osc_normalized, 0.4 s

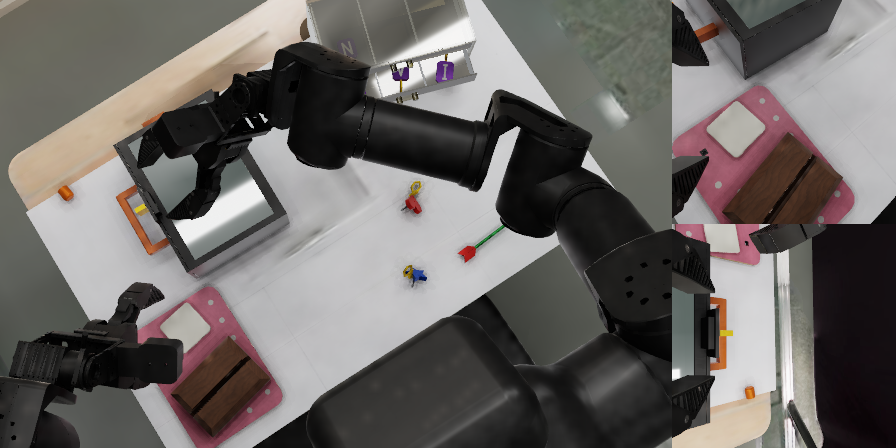R 482 99 140, 2 71 -71, 100 -3 0, 78. L 330 208 93, 14 -32 -94, -77 56 -30, 83. Camera 145 22 1338, 14 -9 -99, -54 -84 0

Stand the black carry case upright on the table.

[0.001, -0.002, 0.000, 0.000, -0.001, 0.001, -0.44, -0.043, -0.048, -0.092, 0.212, 0.005, -0.403, -0.51]
